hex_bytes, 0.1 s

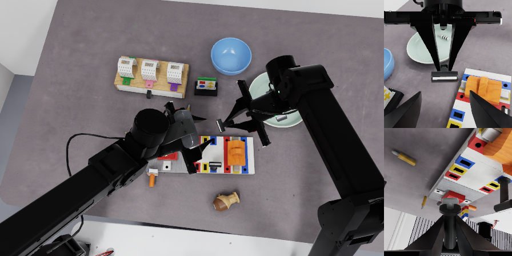R 99 624 216, -68 73 -11, 35 19 -92, 13. L 34 587 184, 79 48 38, 34 18 -93, 50. Camera 763, 0 95 31, 100 0 0

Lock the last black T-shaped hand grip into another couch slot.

7FE7FF7FB800800800FFF800800800800800800770
